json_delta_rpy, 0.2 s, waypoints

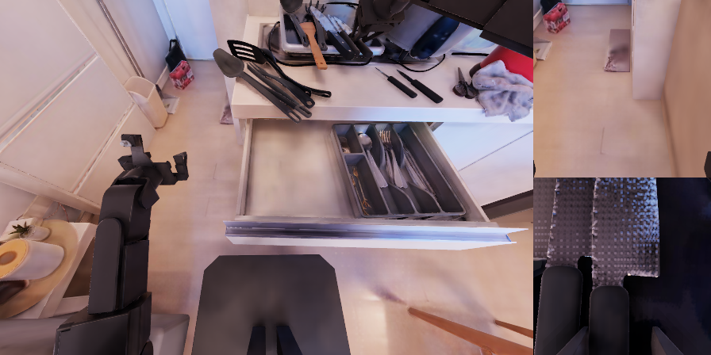R 802 -249 66, 50 9 -86, 17 -99 -1, 36. L 513 300 -104, 93 2 -37, 1 -100 -1, 99. Base. Camera 217 25 282, 50 -2 -86, -1 -100 1

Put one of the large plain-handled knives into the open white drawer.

{"right": {"position": {"x": 0.0, "y": 1.0, "z": 0.0}, "rotation": {"roll": 0.0, "pitch": 0.0, "yaw": 0.1}, "grip": 0.00}, "left": {"position": {"x": 0.2, "y": -0.1, "z": 0.2}}}
